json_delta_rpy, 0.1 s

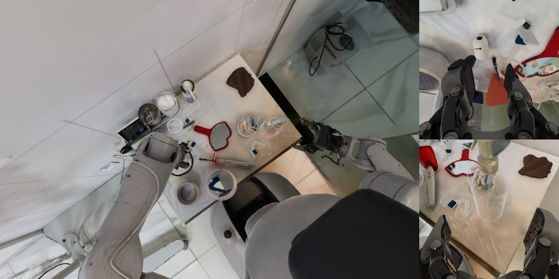R 234 -258 133, 78 54 -31, 57 -82 0, 101. L 399 130 80, -12 -15 -98, 57 -82 5, 35. Camera 313 74 995, 9 -6 -99, -57 -82 0

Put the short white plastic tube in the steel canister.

{"left": {"position": {"x": 0.2, "y": 3.0, "z": 1.3}, "rotation": {"roll": 0.5, "pitch": 0.0, "yaw": 0.1}, "grip": 0.31}}
